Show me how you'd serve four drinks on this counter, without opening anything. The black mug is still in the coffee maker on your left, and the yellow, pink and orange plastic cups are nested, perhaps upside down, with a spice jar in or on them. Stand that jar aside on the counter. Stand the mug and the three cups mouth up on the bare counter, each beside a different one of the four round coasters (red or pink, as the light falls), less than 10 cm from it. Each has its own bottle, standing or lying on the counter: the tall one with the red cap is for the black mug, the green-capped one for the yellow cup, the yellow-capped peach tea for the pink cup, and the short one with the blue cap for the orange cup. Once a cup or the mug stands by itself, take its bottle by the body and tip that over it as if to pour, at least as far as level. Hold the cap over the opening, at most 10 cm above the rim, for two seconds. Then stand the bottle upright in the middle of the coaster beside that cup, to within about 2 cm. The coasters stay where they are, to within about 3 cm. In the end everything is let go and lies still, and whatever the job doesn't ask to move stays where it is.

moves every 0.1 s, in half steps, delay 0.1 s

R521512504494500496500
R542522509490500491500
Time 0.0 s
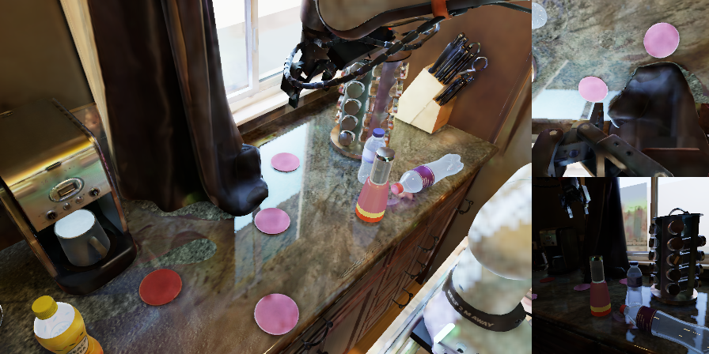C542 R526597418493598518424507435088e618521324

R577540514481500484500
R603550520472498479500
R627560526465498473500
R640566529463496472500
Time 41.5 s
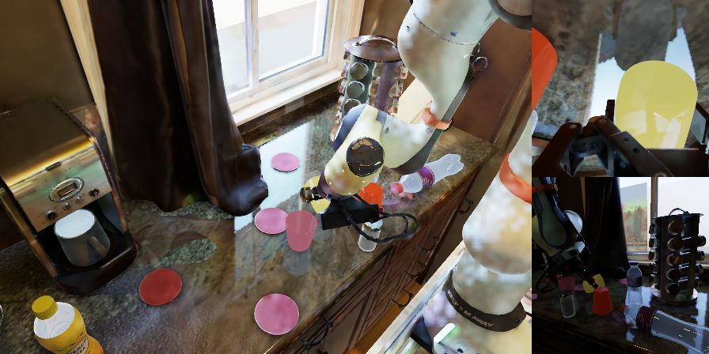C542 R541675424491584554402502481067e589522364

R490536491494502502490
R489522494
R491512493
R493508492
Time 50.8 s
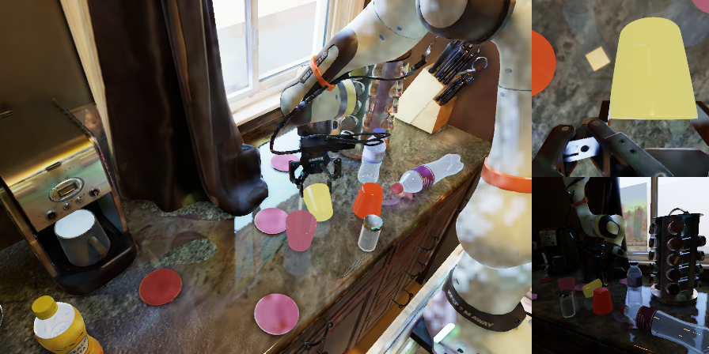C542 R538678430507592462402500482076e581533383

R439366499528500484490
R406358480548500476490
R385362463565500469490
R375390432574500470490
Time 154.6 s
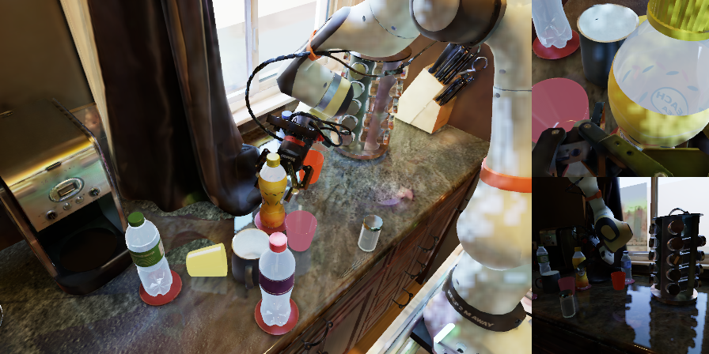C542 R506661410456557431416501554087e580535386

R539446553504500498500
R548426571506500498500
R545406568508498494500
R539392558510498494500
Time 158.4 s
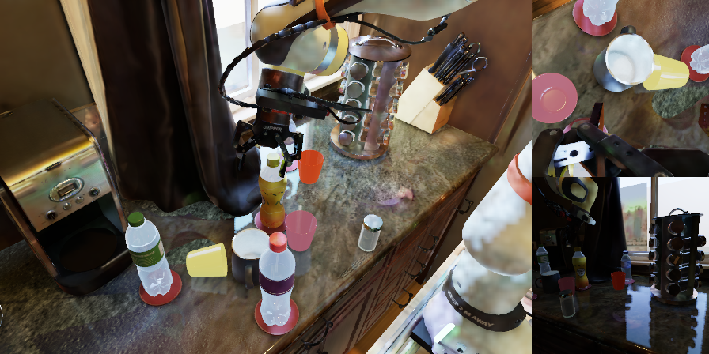C542 R500632394481587455405472485088e592519353

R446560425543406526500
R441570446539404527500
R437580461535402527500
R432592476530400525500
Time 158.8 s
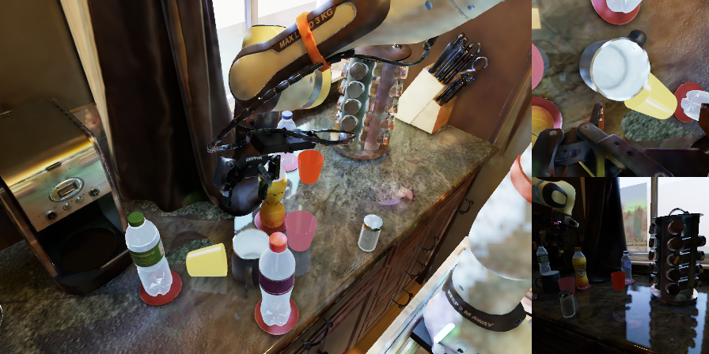C542 R491640381487594468427469438088e590519350

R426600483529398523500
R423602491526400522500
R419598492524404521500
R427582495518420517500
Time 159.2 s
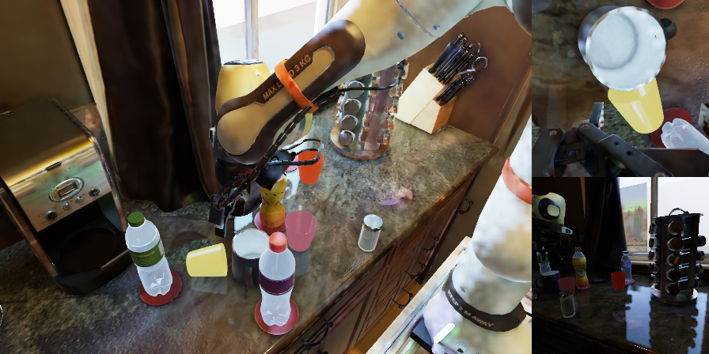C542 R483653377489597479470476408088e581522355

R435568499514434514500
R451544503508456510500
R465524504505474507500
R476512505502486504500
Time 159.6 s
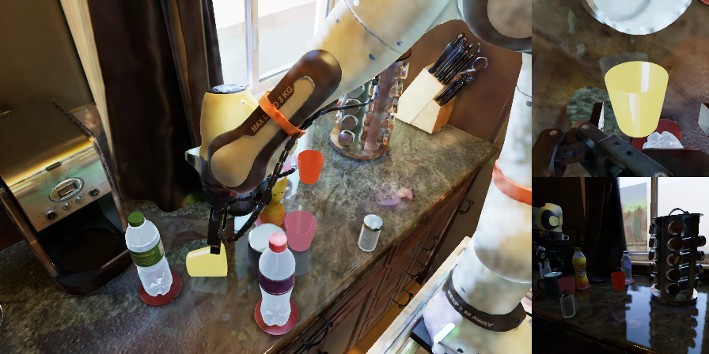C542 R477662376489598482499482402088e573526361

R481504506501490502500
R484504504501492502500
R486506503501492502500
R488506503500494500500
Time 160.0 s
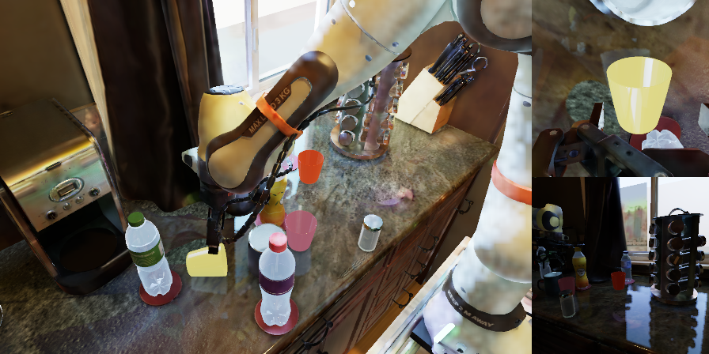C542 R475663377488598483502483402088e572527362

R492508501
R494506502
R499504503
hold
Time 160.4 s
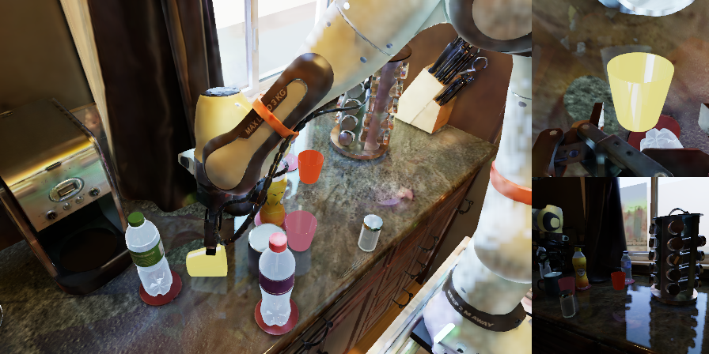C542 R474664376488598482505483402088e571528363

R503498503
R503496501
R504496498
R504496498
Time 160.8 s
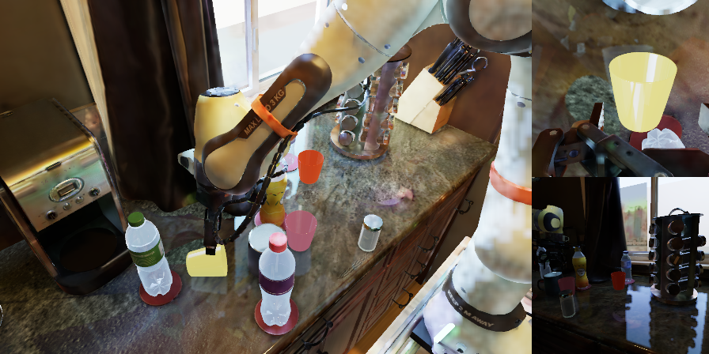C542 R474664377488598482505483402088e570528364

R504496498
R504496500
R504496500
R504496500
R501518497500498500500
R496538495
R492566490500496500500
R487588488
R482588488
R480580489
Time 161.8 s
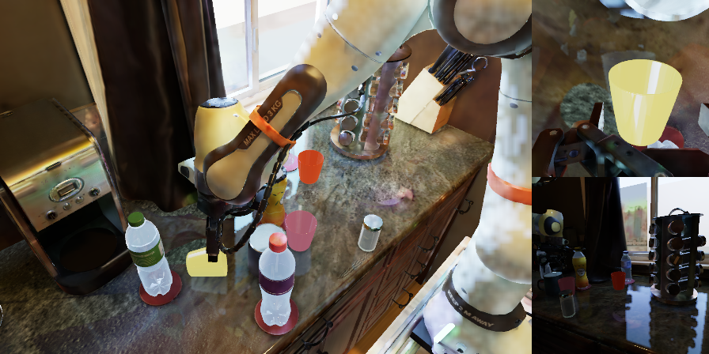C542 R474672375490598482508483402088e567531366

R480560493
R479542496
R480526498
R480516499
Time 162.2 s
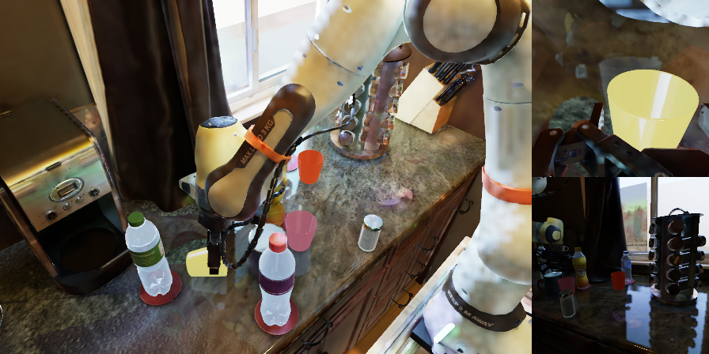C542 R474679374491598481509482402088e562535369

R483510501
R485508500
R487510499
R487510499
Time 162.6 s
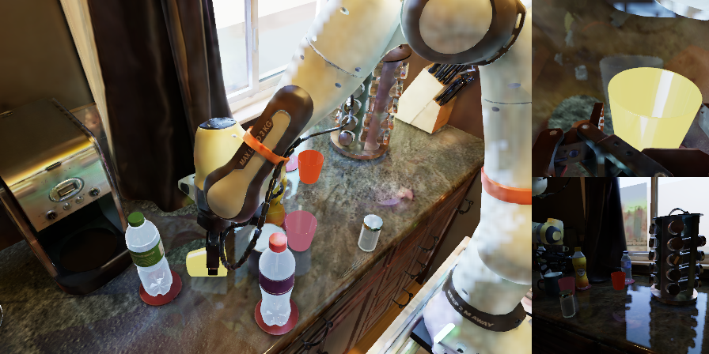C542 R473679374490598482509482402088e562535369

R488510498
R493508499
R496504500
hold
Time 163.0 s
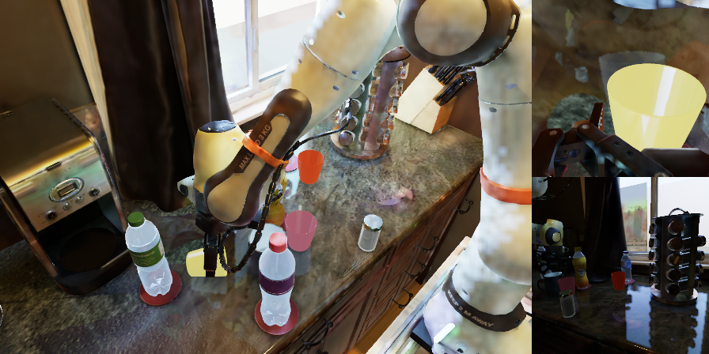C542 R472681374489598482506483402088e561536370

hold
hold
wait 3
R503498501500498500460
R503498501500498500460
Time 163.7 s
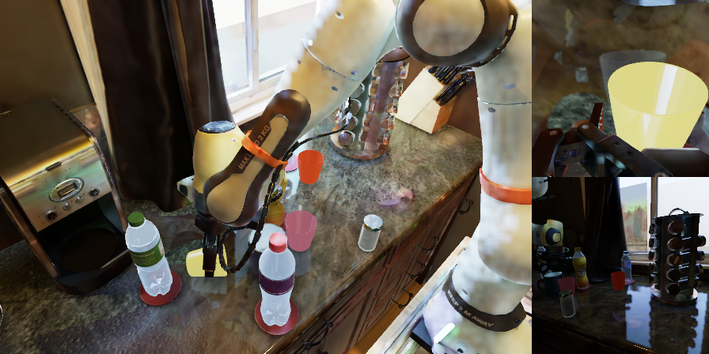C542 R471681374489598482506483402087e561536370

R503498501500500500460
R503498501500500500460
R503498501500500500460
R503498501500500500460
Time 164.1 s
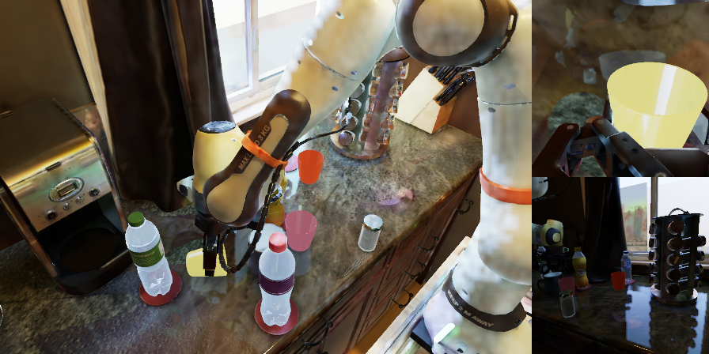C542 R471680374489598482506483402070e561536370

R503474501500498500460
R503450501
R501416493
R504390483
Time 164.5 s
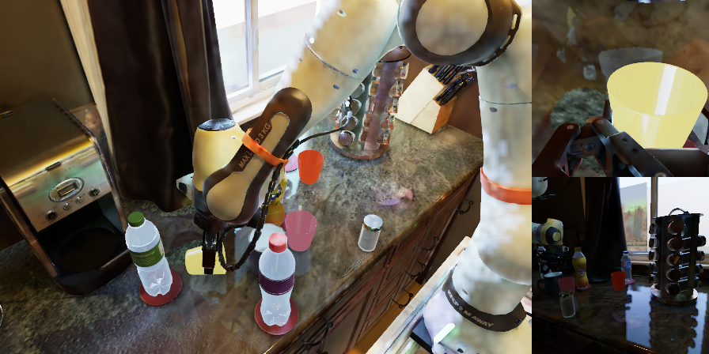C542 R471678375488598483507484402070e562535369

R516392465515470489490
R529404449533446480490
R534426434549424471490
R532442424557414466490
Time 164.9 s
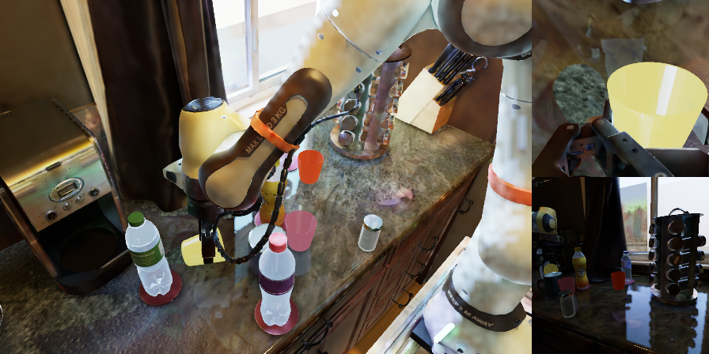C542 R473663370498600495529496404070e568529361

R524458427563412463490
R515468436565414463490
R499480444566418460490
R483490449568420459490
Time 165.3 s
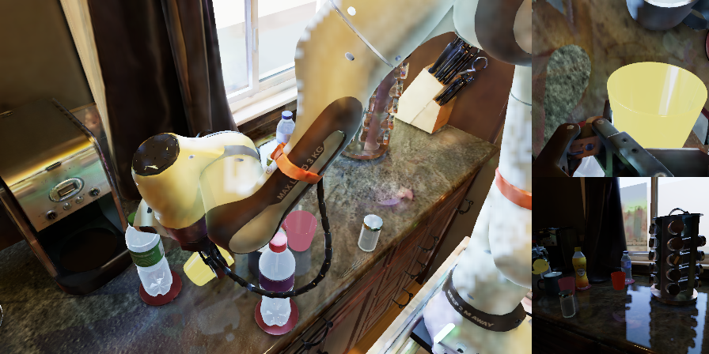C542 R476658360509596527567514427070e567528352

R464506450570424459490
R451520449573428457490
R439530447576434458490
R432538446580438459490
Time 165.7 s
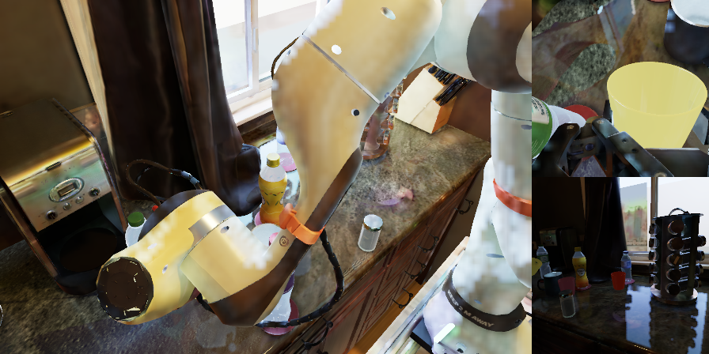C542 R473656354507575566593519468070e557533344

R428544452582444462490
R429548458584450463490
R435556464571460469490
R440564469559470476490
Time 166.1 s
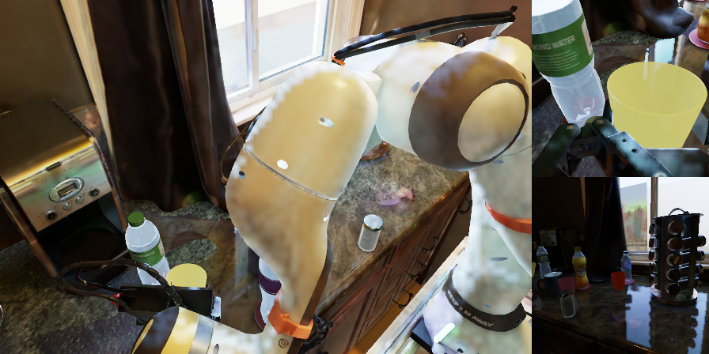C542 R463661346489536593599508509070e541550331

R457566479534482482490
R470564491514492488490
R484548498504498490490
R490532502501500493490
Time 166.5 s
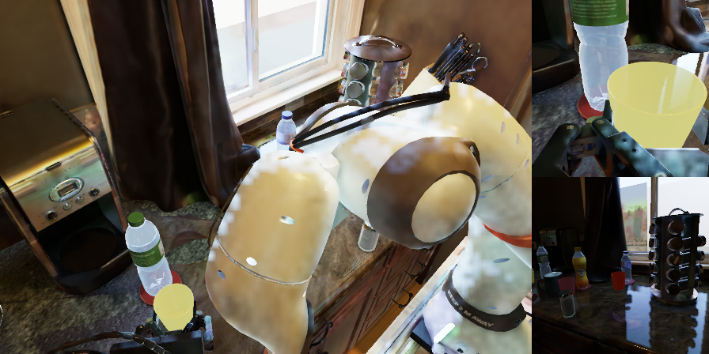C542 R459670343482524595598503518070e534562324

R496520500501500493490
R498516496501500491490
R500514496499500492490
R500512496499500492490
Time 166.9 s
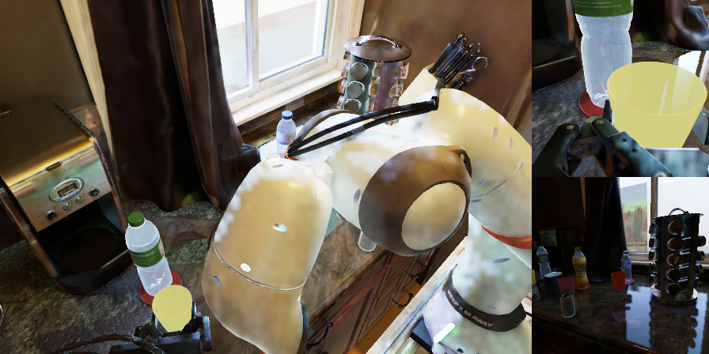C542 R458671344482524595598503518070e533564324

R500512496499500492490
R500512496499500492490
R501512497500500494490
R503512497
R503508497
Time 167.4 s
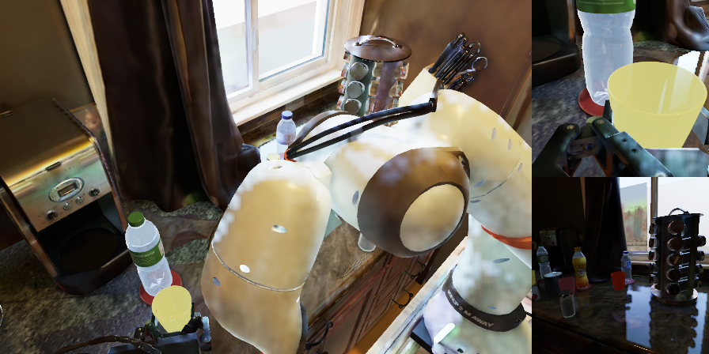C542 R458672344482524595598501519070e532565324

R501504497
hold
hold
hold
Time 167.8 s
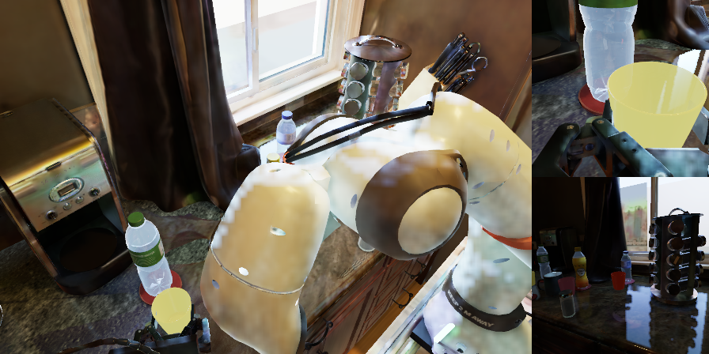C542 R457673343482524595598500519070e532566324

R504500500
R504500500
hold
hold
hold
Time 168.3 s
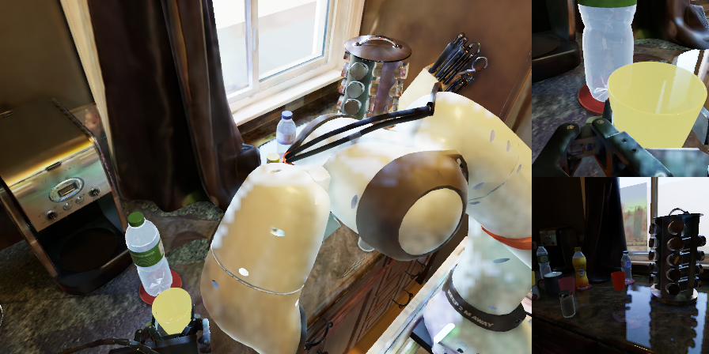C542 R458673343482524595598500519070e532566324

R503500501500500500518
R501500502500500500518
R501500502500500500518
R500500500500500500512
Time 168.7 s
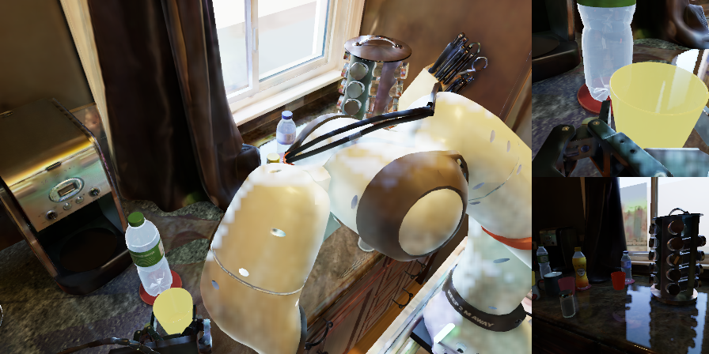C542 R458673343482524595598500518080e532566323

R505494476
R510488455
R513480432495500498500
R514470419492500497500
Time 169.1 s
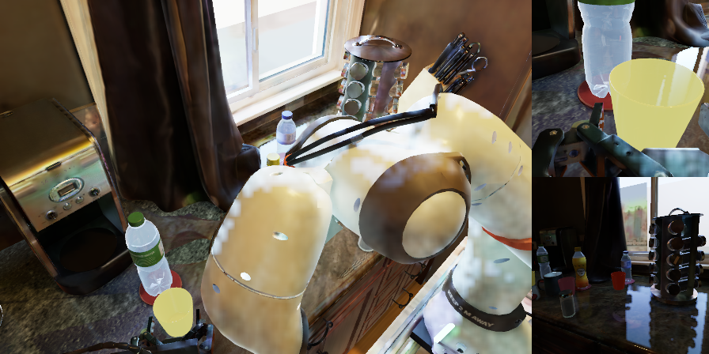C542 R458673340482525595598500518088e533565322

R510444433489502494500
R502422456486506493500
R486402497479508491500
R474392532475510491500
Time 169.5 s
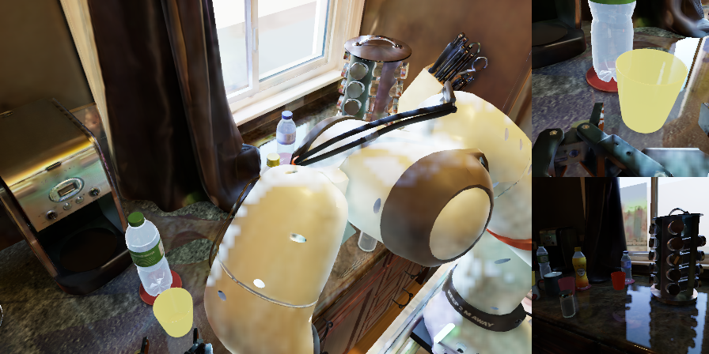C542 R459666329484533593598498518088e536561321

R458396567469510493500
R448406590465508495500
R451420596468506496500
R459434590471504499500
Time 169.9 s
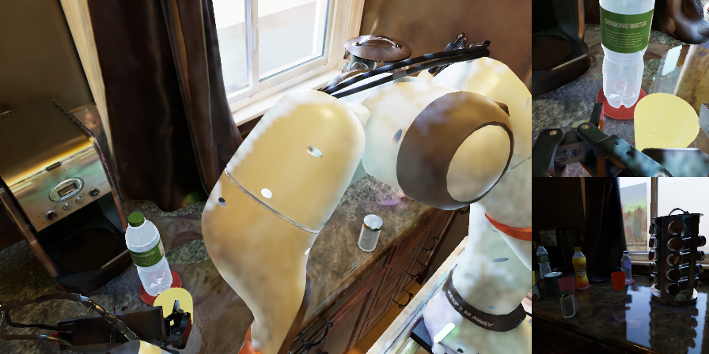C542 R451653337489546588599498513088e539552329

R474450569478502498500
R485464547482500499500
R498478522489498500500
R507488508495496498500
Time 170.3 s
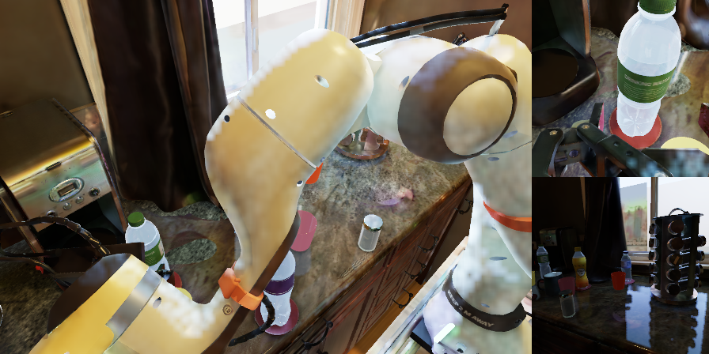C542 R444646349492556582599500510088e542546337

R513496499
R514498498
R513498501
R512496504
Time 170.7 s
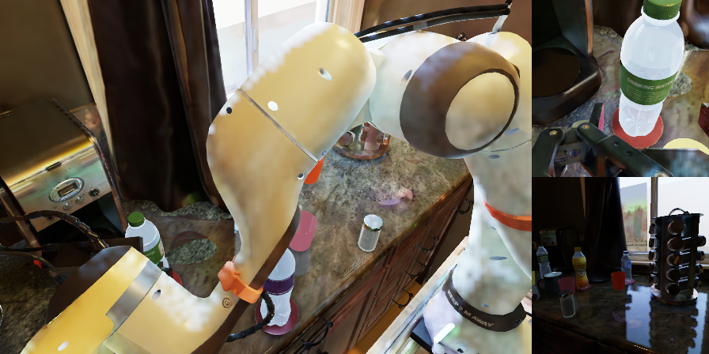C542 R444645349491557581599500511088e543545338

R511494506
R507494508
R504494505
R501496502
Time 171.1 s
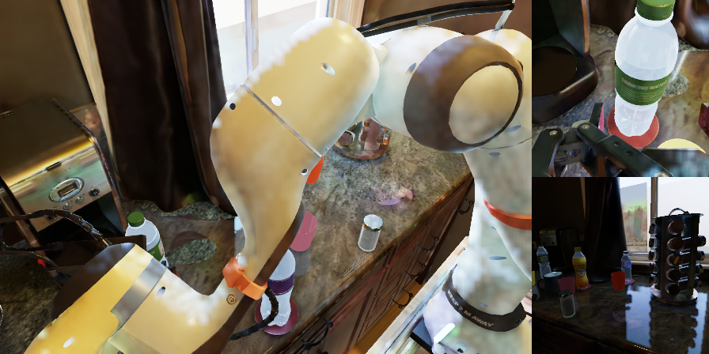C542 R445645349491558581599499511088e544545339

hold
hold
R496502500
R496502500
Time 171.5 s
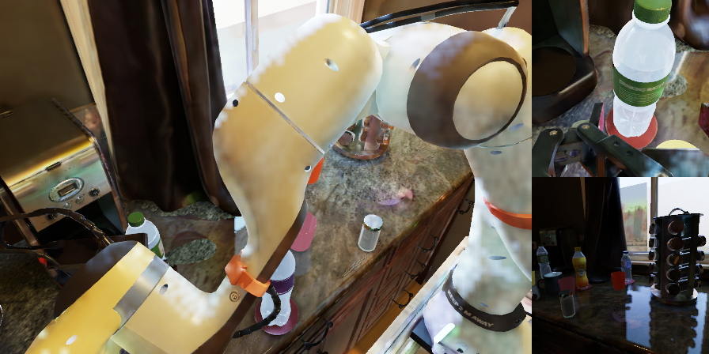C542 R446644349491558581599499512088e544544339

R496500502
R496500502
R496500502
R496500502
R496500502
R492516523
R490532543
R488552570
R486568588501500502500
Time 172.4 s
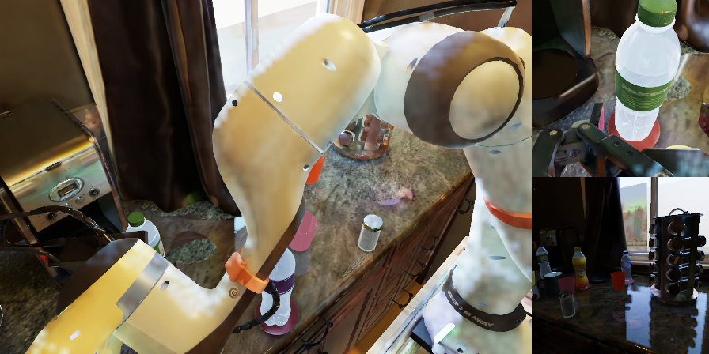C542 R445646352490557581599499513088e544544340

R489566580
R492556564
R494540539
R496526521
